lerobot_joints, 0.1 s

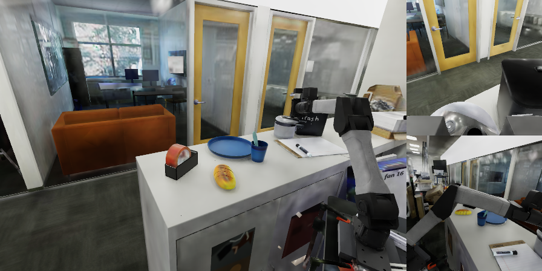R joints -60 135 121 -2 0 0, 340 -591 132, 48 -83 -27, -86 -50 0, 19. Camera 197 624 434, 49 -79 -37, -85 -53 2
{"j1.pos": -60.1, "j2.pos": 134.8, "j3.pos": 121.5, "j4.pos": -2.0, "j5.pos": -0.3, "j6.pos": 0.0, "grip.pos": 26}

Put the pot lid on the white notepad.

{"j1.pos": -60.1, "j2.pos": 134.3, "j3.pos": 121.0, "j4.pos": 0.6, "j5.pos": -0.3, "j6.pos": 0.0, "grip.pos": 0}
